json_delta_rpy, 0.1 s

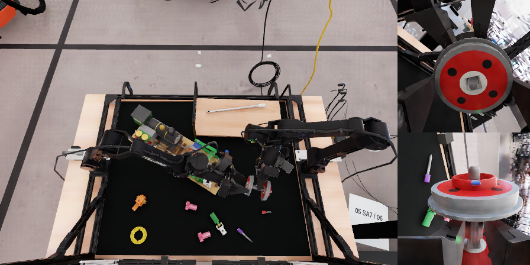R -120 -199 203, -85 25 -46, -45 10 89, 16. L -114 -150 201, -28 -96 -4, -67 16 73, 68. Camera -297 6 1043, 41 1 -91, 1 -100 -1

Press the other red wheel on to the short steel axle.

{"right": {"grip": 0.00}, "left": {"position": {"x": -0.6, "y": -0.7, "z": -0.2}, "grip": 0.69}}
